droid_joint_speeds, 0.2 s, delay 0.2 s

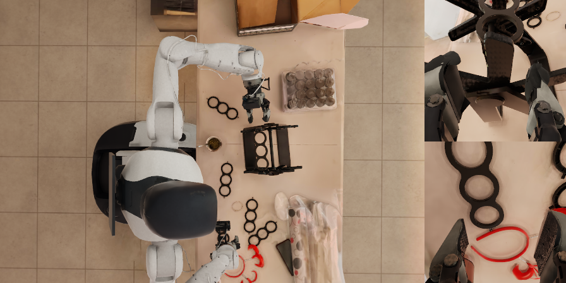R joints -97 -27 71 -127 -60 -50 69, 238 -277 100, 7 9 -99, 99 8 8, 68. L joints 86 -23 -78 -90 99 -50 61, 354 272 301, 19 -95 -24, -92 -8 -38, 57. Camera 199 180 2010, -2 0 -100, 100 1 -2

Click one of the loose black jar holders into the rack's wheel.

[0.02, -0.23, -0.22, 0.24, -0.50, -0.19, -0.15, 0.44, -0.01, 0.04, 0.05, -0.01, -0.04, 0.03, 0.00, 0.52]
